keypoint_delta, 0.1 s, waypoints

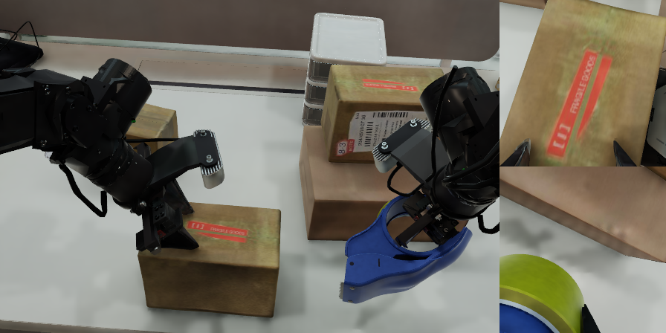R 245 477 422, 7 90 43, 80 -31 51, 21. L -63 498 415, 56 83 9, 20 -2 -98, 56. Camera 623, 2 69 73, 100 -3 0

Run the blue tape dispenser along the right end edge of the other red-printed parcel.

R523532529500504477469523453 L497516496487508486482514494
